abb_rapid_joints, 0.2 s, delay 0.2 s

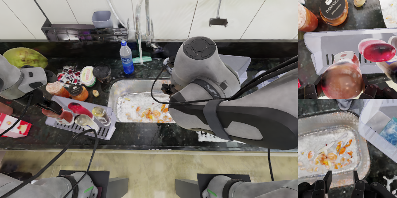R joints 16 -12 13 -157 -10 154 47, 390 -113 310, 21 -3 -98, -17 -99 -1, 44. L joints -15 -39 39 -166 31 129 11, 301 416 329, 0 0 -100, -26 -96 0, 69. Camera 74 -3 863, 47 2 -88, 2 -100 -1
T_ROB_R: MoveAbsJ [16.0,-12.2,13.2,-156.7,-10.1,153.9,47.1], vmax, fine, tool0;
T_ROB_R: g_MoveTo 43.7;
T_ROB_L: MoveAbsJ [-15.3,-38.8,39.0,-165.6,31.2,128.7,10.5], vmax, fine, tool0;
T_ROB_L: g_MoveTo 68.9;

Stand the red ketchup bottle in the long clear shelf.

T_ROB_R: g_MoveTo 44.1;
T_ROB_L: MoveAbsJ [-15.8,-33.7,41.5,-166.6,32.0,135.3,10.8], vmax, fine, tool0;
T_ROB_L: g_MoveTo 28.9;
